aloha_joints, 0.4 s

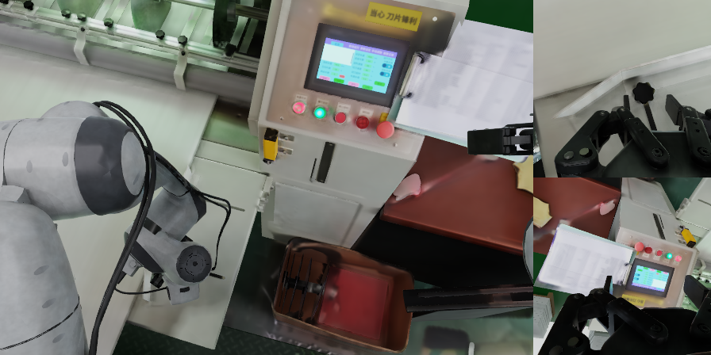R joints -5 -62 -8 -160 -4 126 -10, 349 -302 649, 47 -1 -88, -1 100 -1, 88. L joints 2 53 -3 -133 128 149 -5, 357 267 45, 24 37 -90, 82 -58 -2, 50. Camera 110 16 1098, 41 -2 -91, -5 -100 0
[0.033, 0.933, -0.055, -2.315, 2.240, 2.593, -0.089, 0.57, -0.079, -1.085, -0.132, -2.787, -0.071, 2.198, -0.172, 1.00]

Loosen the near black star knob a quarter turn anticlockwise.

[0.055, 1.010, -0.056, -2.251, 2.276, 2.568, -0.129, 0.57, -0.079, -1.085, -0.132, -2.787, -0.071, 2.198, -0.172, 1.00]
